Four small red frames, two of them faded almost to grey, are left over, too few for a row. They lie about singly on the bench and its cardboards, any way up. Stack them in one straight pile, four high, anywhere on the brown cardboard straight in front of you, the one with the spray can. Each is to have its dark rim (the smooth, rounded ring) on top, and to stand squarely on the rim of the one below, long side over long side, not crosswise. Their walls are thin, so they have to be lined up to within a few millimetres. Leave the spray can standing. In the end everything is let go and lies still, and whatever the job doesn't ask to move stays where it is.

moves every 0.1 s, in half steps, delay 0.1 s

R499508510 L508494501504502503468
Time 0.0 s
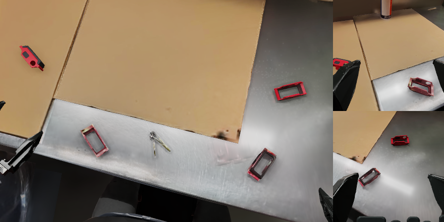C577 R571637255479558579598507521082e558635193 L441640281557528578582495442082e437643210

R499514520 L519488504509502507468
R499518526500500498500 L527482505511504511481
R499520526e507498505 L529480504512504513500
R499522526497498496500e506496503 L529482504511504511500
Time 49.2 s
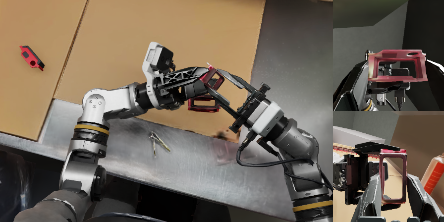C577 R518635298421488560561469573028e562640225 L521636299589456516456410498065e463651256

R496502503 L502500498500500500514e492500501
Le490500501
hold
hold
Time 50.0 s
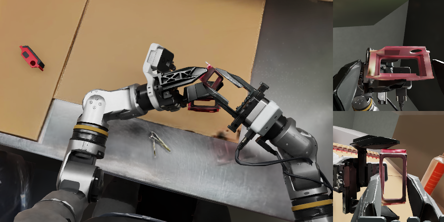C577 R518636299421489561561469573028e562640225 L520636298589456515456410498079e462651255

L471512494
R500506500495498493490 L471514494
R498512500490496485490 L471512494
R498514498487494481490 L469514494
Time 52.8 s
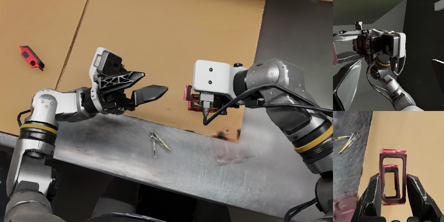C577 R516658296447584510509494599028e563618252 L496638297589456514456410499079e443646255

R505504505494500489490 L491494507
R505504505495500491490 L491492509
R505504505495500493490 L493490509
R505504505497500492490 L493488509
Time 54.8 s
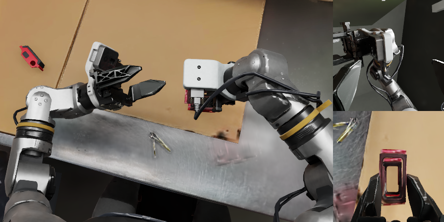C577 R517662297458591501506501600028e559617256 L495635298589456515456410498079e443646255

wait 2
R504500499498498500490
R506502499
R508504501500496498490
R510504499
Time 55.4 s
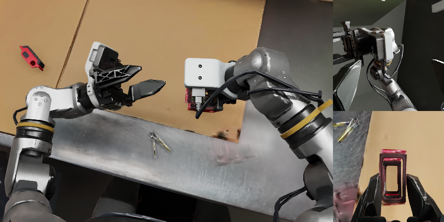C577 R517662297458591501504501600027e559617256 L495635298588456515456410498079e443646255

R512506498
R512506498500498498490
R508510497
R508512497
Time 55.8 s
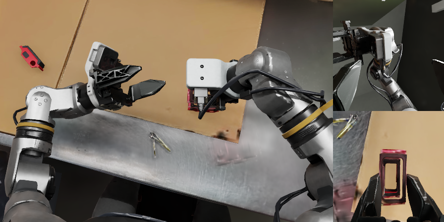C577 R518662297458591501502500600027e559617256 L495635298588456515456410498079e443646255

R506512497
R504510497
R503508496
R501508496
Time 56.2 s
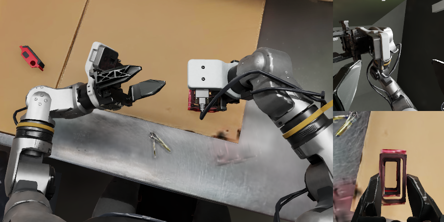C577 R519663297459591500502501600027e559617256 L495635298589456515456410498079e443646255

R501506496
R502506498
R502504498
hold
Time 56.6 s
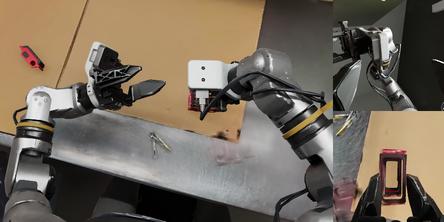C577 R519663297459591500502501600027e559617256 L495635298589456515456410498079e443646255

hold
hold
R500502500500500500523 L498502502503498504468
R500502500500500500523 L494504503505498507468
R500500500500500500516 L484510504512494515481
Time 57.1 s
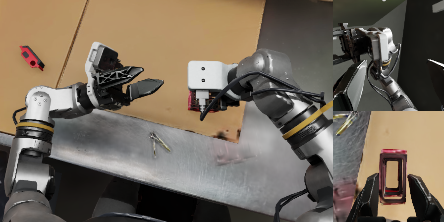C577 R519664297459591500502501600040e559617256 L495636298589457515457410498059e442646255

L478512505517492522500
L475514507522490525500
L475514507522488525500
L475516507522488525500
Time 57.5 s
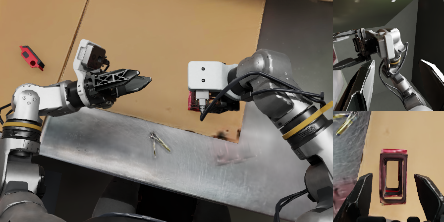C577 R519664297459591500502501600049e559617256 L490639299594469516471405486048e438643254

L473514510522488525500
L473514510522488525500
L473516510522486525500
L473514510522484525500
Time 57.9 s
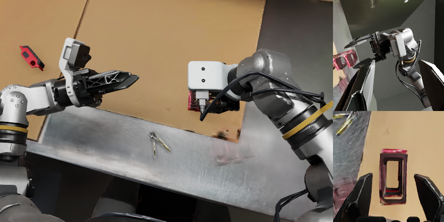C577 R519664297459591500502501600049e559617256 L486642300596481519486404475048e434642252

L471512512522482525500
L472512514518478526500
L470512514518476526500
L470508514517474524500
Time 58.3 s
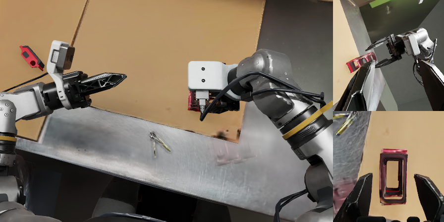C577 R519664297459591500502501600049e559617256 L481646301595496530507407465048e431641247

L470508514517474524500
L470506516517472524500
L470508516517472522500
L470508514515472522500
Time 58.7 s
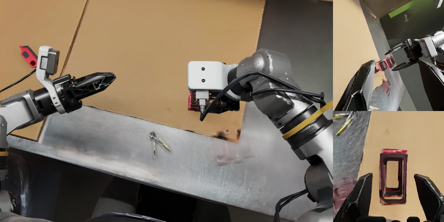C577 R519664297459591500502501600049e559617256 L476649303589506544526412460048e429642241

L468510514513472524500
L468510514511470525500
L466510515509468523500
L466510515507466521500
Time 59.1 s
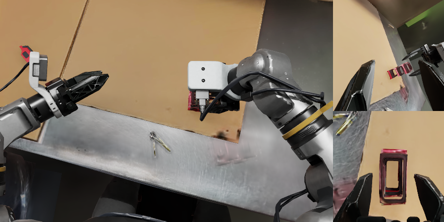C577 R519664297459591500502501600049e559617256 L470652305579516559545420461048e429643235

L466510515505466524500
L466512515505466524500
L465512513505466524500
R502494500 L463514511503464522500
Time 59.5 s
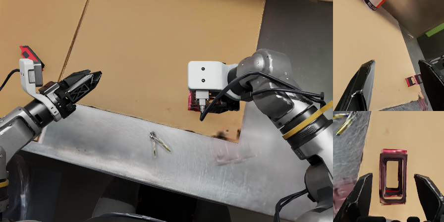C577 R519664297459591500502501600049e559617256 L465654307564524573562427470048e431645230

R502488500 L463514511501464522500
R504478499 L463514511499464522500
R506470499502498500500 L463514511497466525500
R508468497504496501500 L463516509493466523500
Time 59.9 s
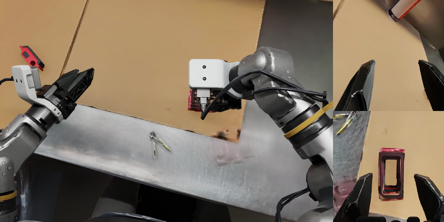C577 R520661297460592501502500600049e560615256 L460657309544532584575436485048e434647227

R505468495504492503500 L463516507491464523500
R503468496508488503500e517476492 L467518506491464521500
R501468496515482504500e519476489 L469516506491466521500
R503476494521474503500 L469518506489466522500
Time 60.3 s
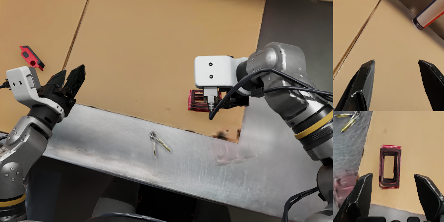C577 R522655297460591504497494600049e562612254 L454660310521541589584446505048e437649226

R497484490525468505500 L468518504487466522500
R499486492529466502500 L470518504487468522500
R501482496533466502500 L470518502486470520500
R502482498533466502500 L472518502485472520500
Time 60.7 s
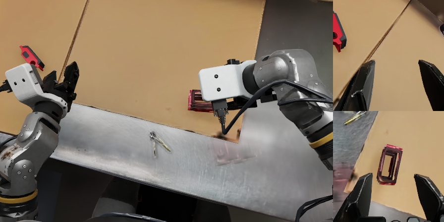C577 R522652296457590509481481596049e566611251 L449662311501548588587456523048e440651229

R501482496533466504500 L474516501484474518500
R501482496531466504500 L478518501482478517500
R501482496531466504500 L480520499482480517500
R499482496531468504500 L482520498482482515500
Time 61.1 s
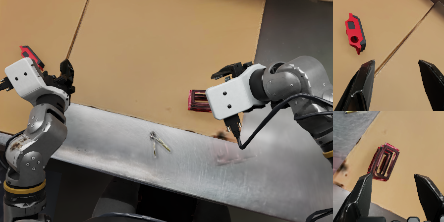C577 R522649296452586518461461583049e569610247 L444664313481555581586469541048e443652234

R504484497527472503500 L484518498484484514500
R504490497518482502500 L490514497489490510500
R502492498516484502500 L492512497491490509500
R506492499516484502500 L492510499489490510500
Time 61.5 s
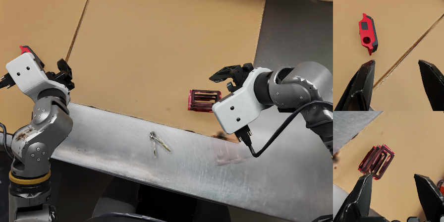C577 R522647295449583522451451572049e570610245 L441666313473559576584477549048e444652237

R508490499518482502500 L492510499489488510500
R508490499516482502500 L492512499489490510500
R506494497512488502500 L494510497491492507500
R504496497510488503500 L496508499493494507500
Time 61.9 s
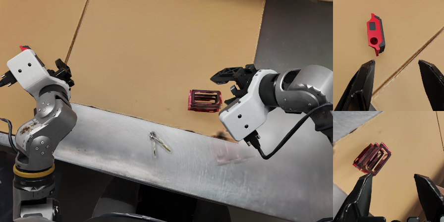C577 R523645295445580525443443559049e571610244 L439667313465562570582484555048e445653240

R506496497510490503500 L496508499493494507500
R506494499512488502500 L496508501493492507500
R506494497512488502500 L496508501493492507500
R506496499508490501500 L498506498493494505500
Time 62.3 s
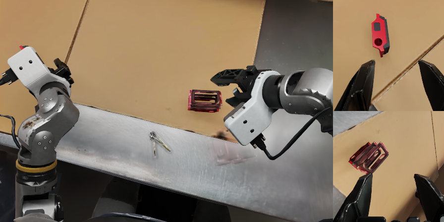C577 R523644295442577526440438550049e571610244 L438668314460563566580488559048e446653242

R506496497508492501500 L496506499495496505500
R506496499508492501500 L498504500495496505500
R502494498510490503500 L496506501493494507500
R506496497510490503500 L494504501493492509500
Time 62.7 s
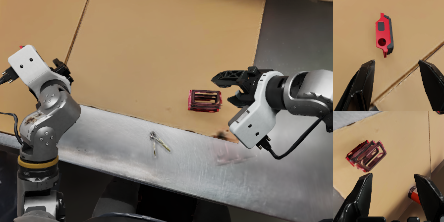C577 R524643295441576527437436544049e571610243 L437669314457564563578491562048e447653243

R504496497510490503500 L496508499493492509500e520504512
R506496497510490503500 L496506501493492507500e522504511
R506496499506492503500 L496504501495494507500
R506498497 L492502499495496507500
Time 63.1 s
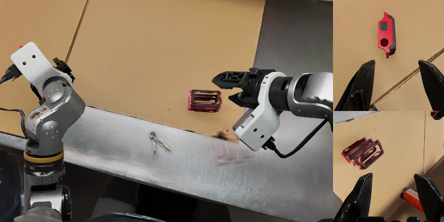C577 R524642295439574528435432535049e572610243 L436670314452565559576496565048e449653245

R504500499 L498502498495496505500
hold
hold
hold
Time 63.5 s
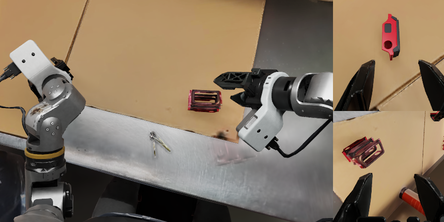C577 R524642294438573528435432533049e572610243 L435670314450566556574499567048e450653247

hold
hold
hold
hold
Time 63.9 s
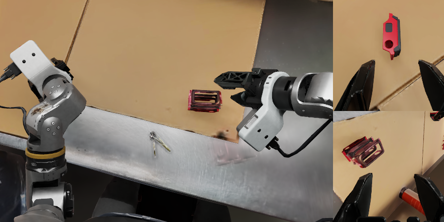C577 R524641295438573528435432534049e572611243 L435670314449566556574500567048e450653247

hold
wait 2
L496502503
L491506505
L480514513
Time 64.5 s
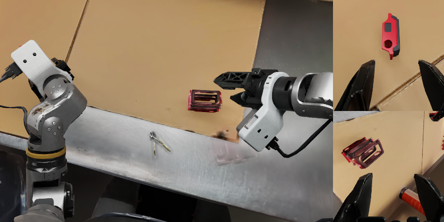C577 R524641294437573528435432534049e572611243 L435670314449566556574500567048e449652247

L468518518
L464520521
L466520519
L472516516
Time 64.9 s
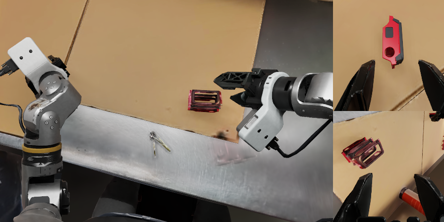C577 R524641294437573528435432534049e572611243 L431674317450566556575501566048e448652248

L478514513
L483508510502496502464
L487504506502498502464
L490500503502498502478
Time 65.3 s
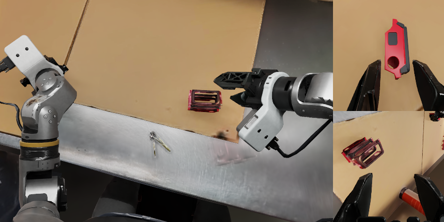C577 R524641294437573528435432534049e572611243 L429676319449566556574500567029e447651249

L492500503502500500489
L492500501500498500489
L494500501500500500489
L496492499
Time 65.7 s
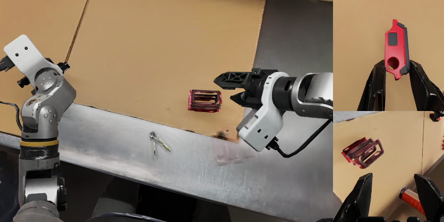C577 R524641294437573528435432534049e572611243 L429676319449565556574500567024e447651249

L496484499
L508472497501506496490
L520464495505512493490
L541464493508522487490
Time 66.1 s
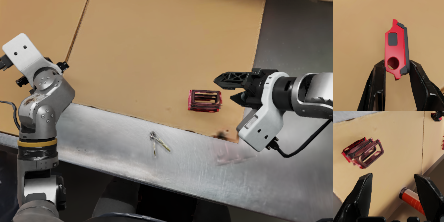C577 R524641294437573528435432534049e572611243 L429673319451565557576500565024e446651249

L555472487508530485490
L565476485510536481490
L573478486510540481490
L575478486509540479490
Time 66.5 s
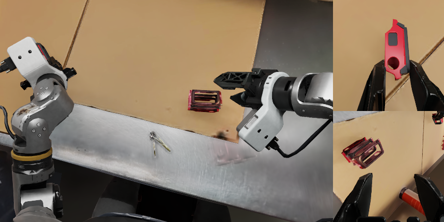C577 R524641294437573528435432534049e572611243 L440669316470566569587489549024e445651245

L575478486509540479490
L573480484509540479490
L572480482509540479490
L572480482511540478490e498502482
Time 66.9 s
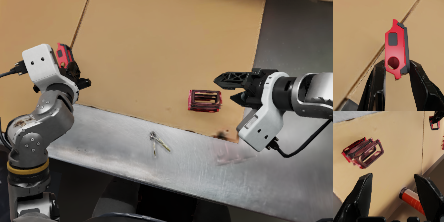C577 R524641294437573528435432534049e572611243 L451666314492565576593478529024e444652241

L572480482511540478490e500502486
L572480482510540481490
L574482480508540481490
L574482480507540479490
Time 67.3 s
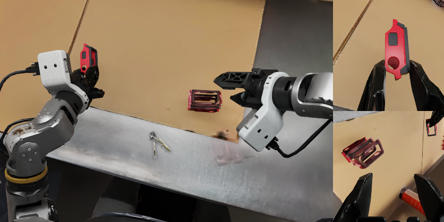C577 R524641294437573528435432534049e572611243 L464662311518559579594466505024e443652239

L576484478507542479490
L574482478507542479490
L574484476507542479490
L574484476508540481490
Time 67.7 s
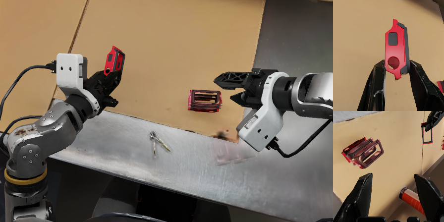C577 R524641294437573528435432534049e572611243 L478658308547550573585453477024e442652239

L572484478508538481490
L570484481508538481490
L568484481508538481490
L568484481508538481490
